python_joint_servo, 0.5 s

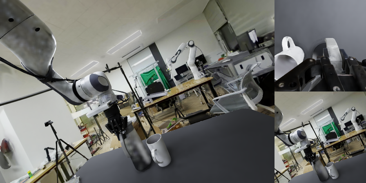R joints -16 32 20 -102 -11 123 13, 616 25 207, -15 0 -99, 6 100 -1, 25. Camera 204 -303 375, 94 34 0, 31 -84 -44
arm.servo_j([-0.276, 0.560, 0.353, -1.783, -0.198, 2.155, 0.220])
arm.gripper.move(0.025)

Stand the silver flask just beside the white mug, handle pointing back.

arm.servo_j([-0.276, 0.574, 0.353, -1.782, -0.194, 2.165, 0.218])
arm.gripper.move(0.066)
